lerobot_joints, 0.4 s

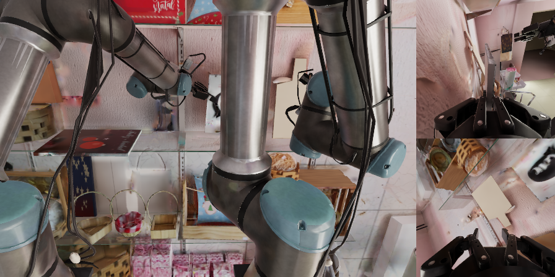R joints 31 -92 149 -223 -56 22, 468 -460 250, 89 -40 -21, 45 74 50, 62. L joints 68 -52 82 -154 -143 239, 683 -137 172, 0 -86 -51, -99 7 -12, 13. Camera -342 -67 418, 93 -5 -38, -4 -100 2
{"right_j1.pos": 31.1, "right_j2.pos": -91.8, "right_j3.pos": 149.0, "right_j4.pos": -222.7, "right_j5.pos": -55.9, "right_j6.pos": 22.4, "right_grip.pos": 70, "left_j1.pos": 67.8, "left_j2.pos": -52.1, "left_j3.pos": 82.4, "left_j4.pos": -153.7, "left_j5.pos": -142.8, "left_j6.pos": 238.6, "left_grip.pos": 15}

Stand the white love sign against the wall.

{"right_j1.pos": 31.1, "right_j2.pos": -91.8, "right_j3.pos": 149.0, "right_j4.pos": -222.7, "right_j5.pos": -55.9, "right_j6.pos": 22.4, "right_grip.pos": 70, "left_j1.pos": 68.0, "left_j2.pos": -51.1, "left_j3.pos": 81.1, "left_j4.pos": -153.2, "left_j5.pos": -143.0, "left_j6.pos": 238.8, "left_grip.pos": 1}
